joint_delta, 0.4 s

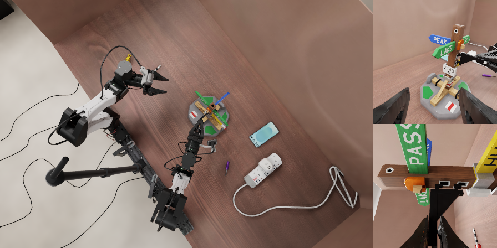R joints 33 89 22 68 -4 89, 339 -18 196, 80 60 0, 0 0 -100, 8. L joints 19 60 25 22 64 10, 305 198 238, 71 -70 -10, -70 -71 5, 51. Camera 181 -132 1406, 8 12 -99, 81 -58 0

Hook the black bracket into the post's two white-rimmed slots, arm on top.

R495515506500492508492 L500500500500500500501
